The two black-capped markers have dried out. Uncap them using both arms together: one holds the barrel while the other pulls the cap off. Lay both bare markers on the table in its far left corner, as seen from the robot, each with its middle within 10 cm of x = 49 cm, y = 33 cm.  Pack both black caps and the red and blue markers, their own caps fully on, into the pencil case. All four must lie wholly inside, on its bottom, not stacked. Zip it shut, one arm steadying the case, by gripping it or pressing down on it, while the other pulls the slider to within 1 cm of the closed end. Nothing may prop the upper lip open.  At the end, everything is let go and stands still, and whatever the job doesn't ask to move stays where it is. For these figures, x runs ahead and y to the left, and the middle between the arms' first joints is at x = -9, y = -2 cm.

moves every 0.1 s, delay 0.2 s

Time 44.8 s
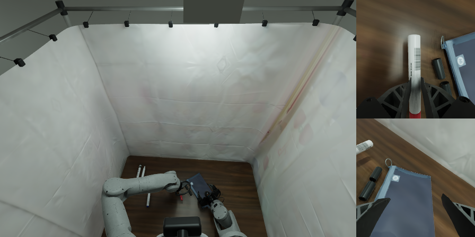C546 R539793369472551582580466549081e575753237 L499801370519596522595476520015e420705328

R487500494506503486500 L501502489503490486490
R487501494506503486500 L502501490503490486490
R487501494505502486500 L502502489503490485490
R488502495505502485500 L501502490503490485490
R489501496505502487500 L499503492501494492490
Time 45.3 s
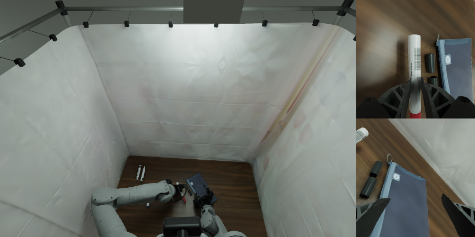C546 R534792366491545589569439538081e571753235 L502800366539585535580450533015e409711319

R489502496504502489500 L498502496
R492501497504502491500
R494501499502501496500
R496502499502501496500
R497500499503501493500
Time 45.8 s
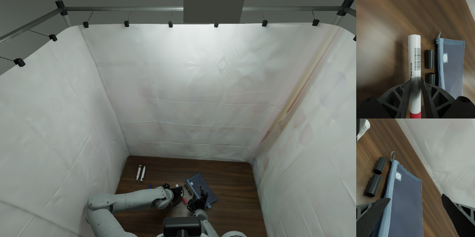C546 R530792364503538592556423530081e567754235 L502801363545580539572442537015e405714314

R494502498502501492500
R494500499503501492500
R496501499502500496500
R499502499
hold
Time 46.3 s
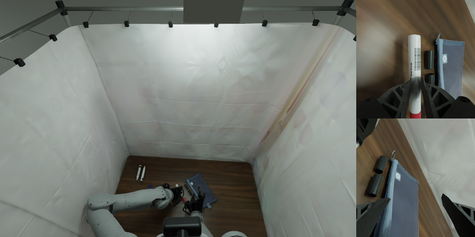C546 R528792364510533594547415525081e564755236 L502801363545580539572441538015e405714314

hold
R501508500
R502515500
R504517501
R506514502
R507508503
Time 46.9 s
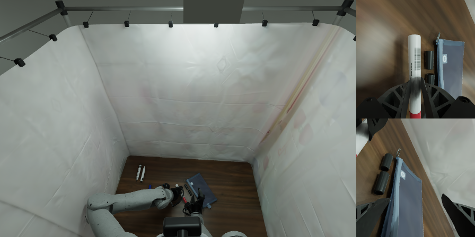C546 R528796363509532594547415525081e564755236 L502801363545580539572441538015e405714314

R508503504
R509500505
R509500505
R504495503501499498495
R500490501503498497495
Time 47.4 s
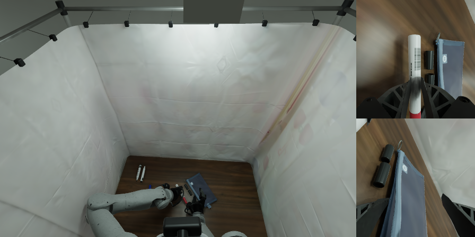C546 R532799365509533594547415525081e565755237 L502801363545580539572441538015e405714314

R498490499504497497490
R497492499504497496490
R498495499503497496490
R499496499503497496490
R500498499502498497490
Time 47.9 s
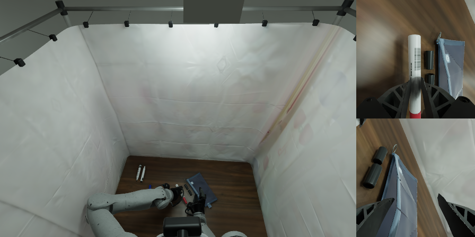C546 R532795365508527596541411521068e567755237 L502801363545580539572441538015e405714314

R499499499501499498490
R499501500501499499490
R499504500500500500490
R500503500499500500490
R500501500500500500490
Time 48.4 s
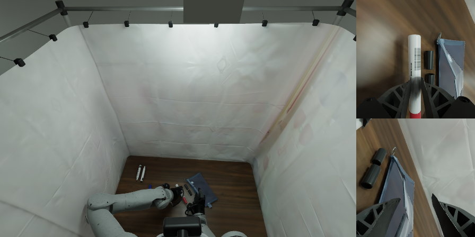C546 R531794365506523597537409520050e568754237 L502801363545580539572441538015e405714314

R500500500500500500490
R500501500500500500490
R500500500500500500490
R500500500500500500490
R500500500500500500490
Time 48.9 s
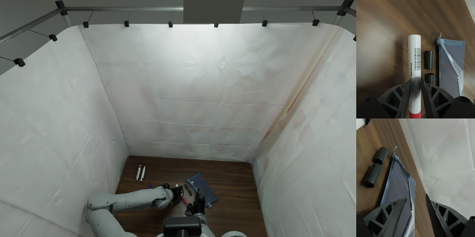C546 R531794365506524597537409520032e568755237 L502801363545580539572441538015e405714314

R500500500500500500490
R500500500500500500490
R500500500500500500491
R500500500500500500492
R500500500500500500494
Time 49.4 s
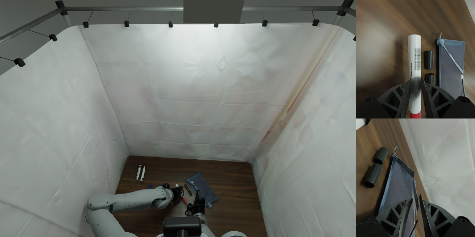C546 R531794365506524597537409520015e568755237 L502801363545580539572441538015e405714314

R500500500500500500495
R500500500500500500495
R500500500500500500495
R500500500500500500495
R500500500500500500505
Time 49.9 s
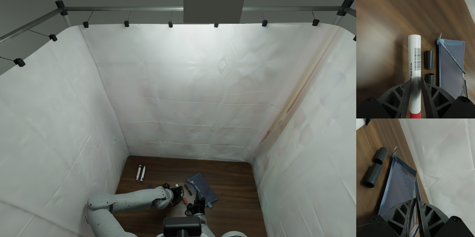C546 R531794365506524597537409520006e568755237 L502801363545580539572441538015e405714314

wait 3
L510506499501500498490
L520511498502499496490
L526515494502499495490
L527516494502499495490
L526512499501499496490
L526507504501500497490
L526501510502500497490
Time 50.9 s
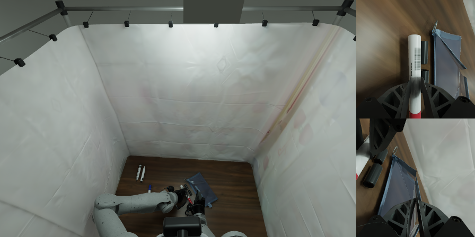C546 R531794365506524597537409520006e568755237 L512806364550575544566435537015e411721316

L526500511501500497490
L523500510502500495490
L520499509504500492490
L516501506504500492490
L515501505504500491490
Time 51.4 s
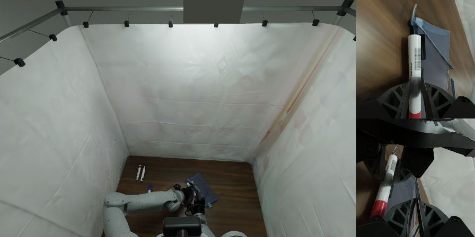C546 R531794365506524597537409520006e568755237 L523806369555569548561428534015e418726318

L509501502502501495514
L502503499500500499509
L501500500500500500506
hold
hold
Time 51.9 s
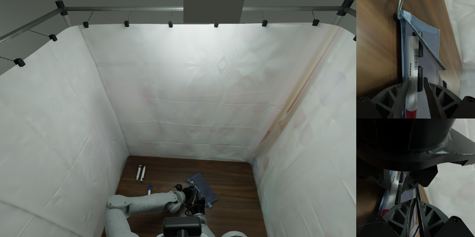C546 R531794365506524597537409520006e568755237 L528806371561561551553421530024e420729317

hold
L494495494
L488488489
L483482491499500504500
L482478493497500507500
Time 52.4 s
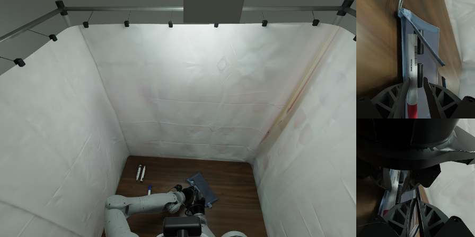C546 R531794365506524597537409520006e568755237 L527804369561561550553421530024e419728317

L486474497495500509500
L488474500494500511500
L496481504498500506500
L500490505
hold
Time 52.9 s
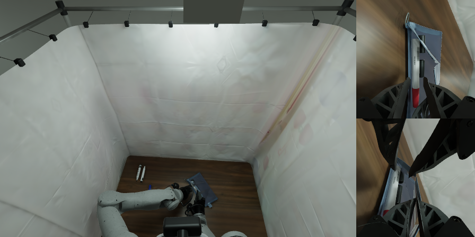C546 R531794365506524597537409520006e568755237 L520795365551574544564433537024e413719319

hold
hold
L485500498499503505517
L470501496498506510516
L465499500499505511509
L465498500498505511500
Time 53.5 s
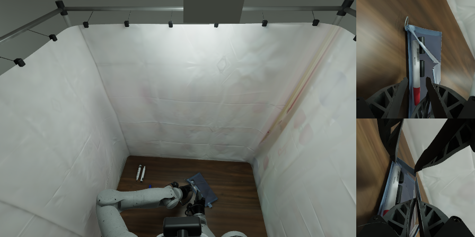C546 R531794365506524597537409520006e568755237 L516794364549577541569437535035e412716319

L464499498498506512500
L466499500499505511500
L467499499498506510500
L464499499498507511500
L466499500498505511500
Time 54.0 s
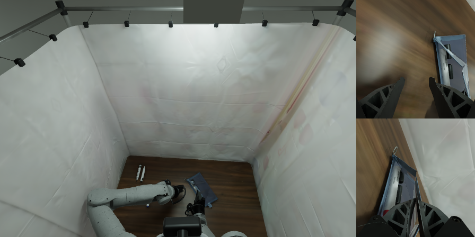C546 R531794365506524597537409520006e568755237 L499795362536587532584454529040e406707317

L467499499498505511500
L465499498498506511500
L466499499498505510500
L466499499498505511500
L464499498498506512500
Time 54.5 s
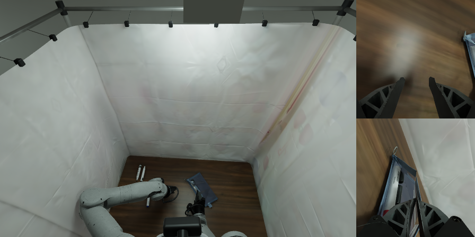C546 R531794365506524597537409520006e568755237 L481795360521595524594474520040e401701315

L467499498498506510500
L467500498498506510500
L466500498498506511500
L468500499498505510500
L480499500499502506500
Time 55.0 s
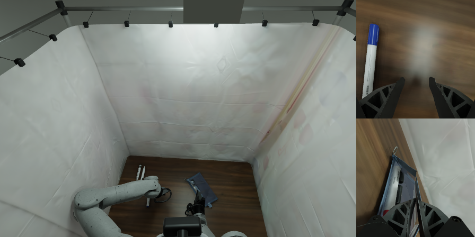C546 R531794365506524597537409520006e568755237 L464795358504598518599494509040e398696312

L484500500500502505500
L484500499499503505500
L484500498499502505500
L486500500499502504500
L489500499499502503500
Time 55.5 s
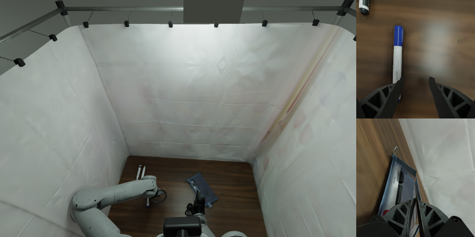C546 R531794365506524597537409520006e568755237 L454795357494599516600506503040e397695311

L491500501500501503500
L492500500
L493500500499501502500
L493500499499501502500
L494500500500501502500
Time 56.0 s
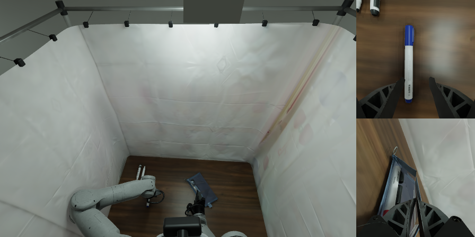C546 R531794365506524597537409520006e568755237 L449796357489598515599511500040e397694311

L495500500
L497500500
hold
hold
hold
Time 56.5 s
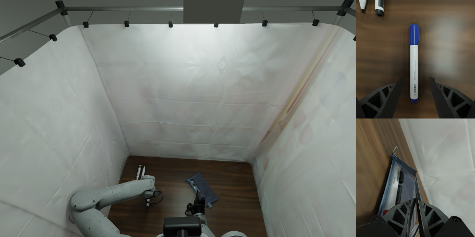C546 R531794365506523597537409520006e568755237 L447796357487598514599513499040e396694310

L497508509500500495490
L495516518499500489490
L491521516499499491494
L493521511500499495500
L498521503
L500520500
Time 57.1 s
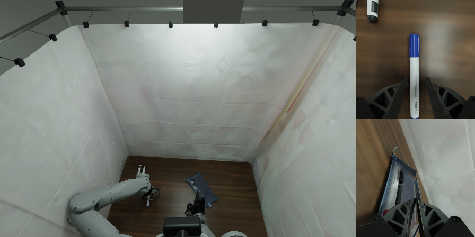C546 R531794365506523597537409520006e568755237 L445802363499599514600502498031e395695308

L501514499
L501509499
L501504500500500499470
L501502499500500499470
L500501499500500500484
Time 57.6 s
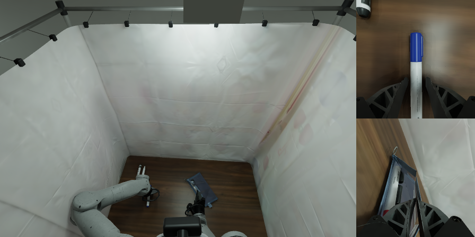C546 R531794365506523597537409520006e568755237 L445808363500599514600500498023e396698310

L500501499500500500486
L500501499500500500486
L500501499500500500486
L512489500500497497490
L525477500501495494490
L534481504503494491490
L536493503503493491490
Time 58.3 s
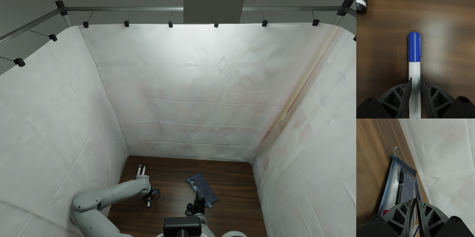C546 R531794365506524597537409520006e568755237 L448806362503599514600497501015e396698310

L536501500502494491490
L539501499502495491490
L538501499502494491490
L539501499502494490490
L538501499502494490490
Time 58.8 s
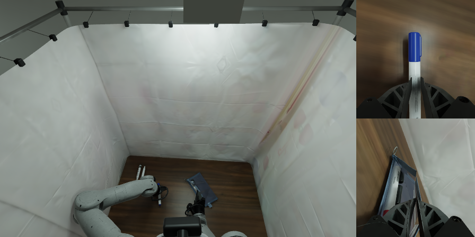C546 R531794365506523597537409520006e568755237 L466803364516597521597481514015e398700312

L539501498502494491490
L538501498502494491490
L539501498501494490490
L539501498501494490490
L538501499502494491490
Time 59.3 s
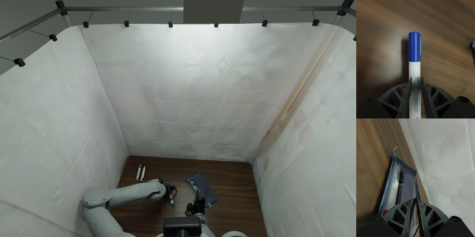C546 R531794365506523597537409520006e568755237 L484804364528592528590465525015e403706315

L538501499502494491490
L538501499502494491490
L535501498502495491490
L523501497501497494490
L518501499500497496490
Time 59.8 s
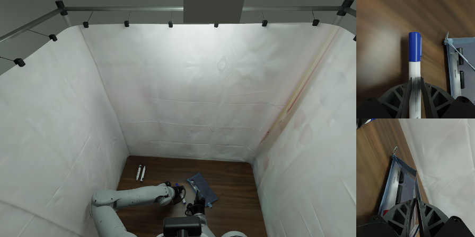C546 R531794365506523597537409520006e568755237 L502804365539585536580449533015e409713318

L519499501501497495490
L520499500501498495490
L515500500500498497490
L513499500501498497490
L511499500501498497490
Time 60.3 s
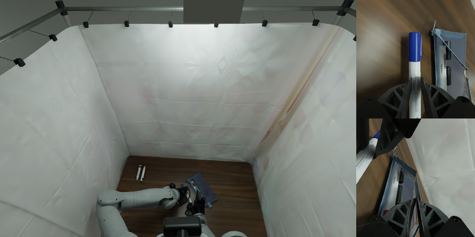C546 R531794365506523597537409520006e568755237 L511805365544581539574443537015e413718319

L509500500
L508499501500499498490
L508498501
L508499501501499498490
L508499501
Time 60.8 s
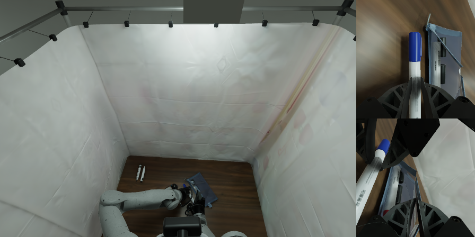C546 R531794365506523597537409520006e568755237 L515805365545579541571440538015e415720320

L505499500
L503498501
L502498501
L502498501
L502498501
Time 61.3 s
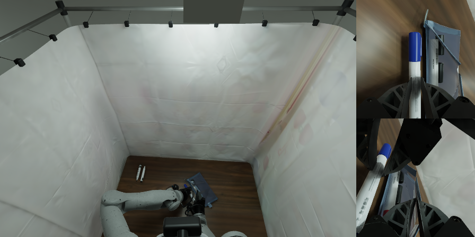C546 R531794365506523597537409520006e568755237 L517805365546578542569439538015e416721320

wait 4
L509503506502499495490
L518506511504499491490
L518508508504500491490
L516505506505500491490
L514502506505500491490
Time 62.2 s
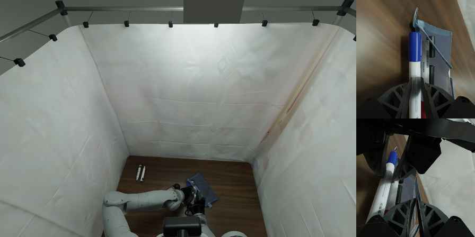C546 R531794365506523597537409520006e568755237 L522805368552572546563431536015e418724319

L513502505504500491490
L507502503502500495514
L501503499500500499509
L500500499500500499506
hold
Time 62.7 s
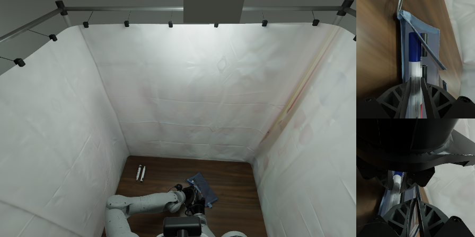C546 R531794365506523597537409520006e568755237 L528806371561561550554421530020e420729317

hold
hold
L494495495
L489490491
L490499496500500501484
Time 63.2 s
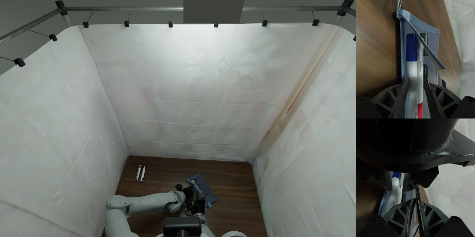C546 R531794365506523597537409520006e568755237 L528805370562561550553421530024e420730317

L495510502500500501484
L502510503500500500492
L507506502
L509503502
L509502504
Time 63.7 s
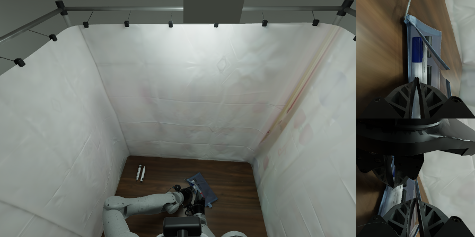C546 R531794365506523597537409520006e568755237 L526806370561561551553421530004e418729316

L500496499499500502500
L490491493498500503500
L485487492498500504500
L482488493498500505500
L484486493497500505518
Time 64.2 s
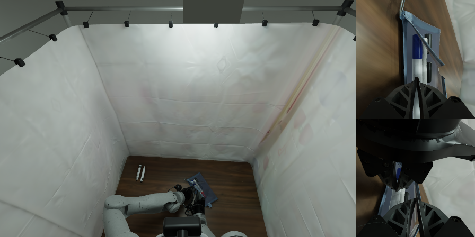C546 R531794365506523597537409520006e568755237 L526804369560563549556423531004e418728317

L482486493497500506518
L490490496499500504510
L496496500
hold
hold
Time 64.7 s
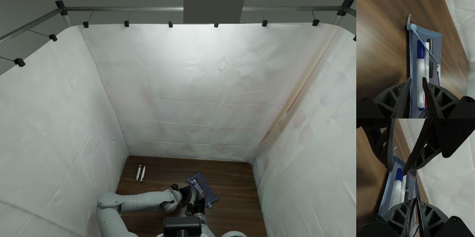C546 R531794365506523597537409520006e568754237 L519798366554570547562429534021e412722317

hold
R499500500496500506530 L490501512503501503500
R498500499493500511530 L481500525507503507500
R499496499495500509519 L480499528508502507500
R499498499494501509500 L481498527508502507500
R499499499493502511500 L479499528509503508500
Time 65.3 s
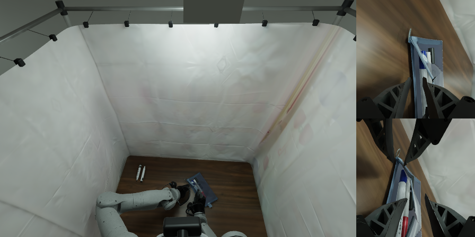C546 R530795364503531595546415526033e569754236 L515799371551570549567431529021e412719317

R500497500494503510500 L480499527508502507500
R503499502493501512506 L489499514504500504500
R506500505491500515506 L497499504
R512498508492500515500
R514498510493499515500
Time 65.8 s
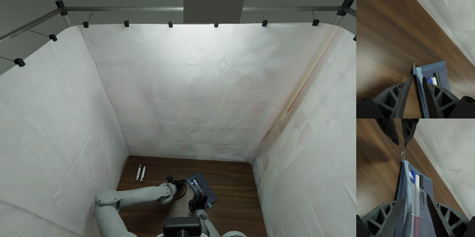C546 R529797364496545589563432537038e569754235 L507798381546569556574436519021e411716319

R516499511493498516500
R517498512493499516500
R517498512493499515500
R516500511493499515500
R516500511493499514500
